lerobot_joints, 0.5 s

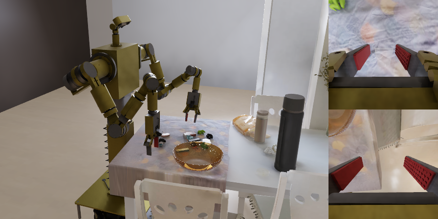R joints -58 84 -108 116 24 -144 -148, 409 -438 137, 0 -1 -100, -1 -100 1, 83. L joints -107 -86 107 -112 -36 115 59, 409 277 27, -2 -42 -91, -100 7 -1, 56. Camera 939 -1744 871, -32 88 -34, 94 34 0
{"right_j1.pos": -57.6, "right_j2.pos": 83.6, "right_j3.pos": -107.7, "right_j4.pos": 116.3, "right_j5.pos": 24.3, "right_j6.pos": -143.5, "right_j7.pos": -147.7, "right_grip.pos": 100, "left_j1.pos": -106.7, "left_j2.pos": -86.1, "left_j3.pos": 106.6, "left_j4.pos": -111.5, "left_j5.pos": -36.4, "left_j6.pos": 115.3, "left_j7.pos": 59.2, "left_grip.pos": 68}

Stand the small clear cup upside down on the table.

{"right_j1.pos": -57.6, "right_j2.pos": 83.6, "right_j3.pos": -107.7, "right_j4.pos": 116.3, "right_j5.pos": 24.3, "right_j6.pos": -143.5, "right_j7.pos": -147.7, "right_grip.pos": 100, "left_j1.pos": -104.8, "left_j2.pos": -83.1, "left_j3.pos": 87.8, "left_j4.pos": -98.5, "left_j5.pos": -55.9, "left_j6.pos": 109.3, "left_j7.pos": 75.5, "left_grip.pos": 59}
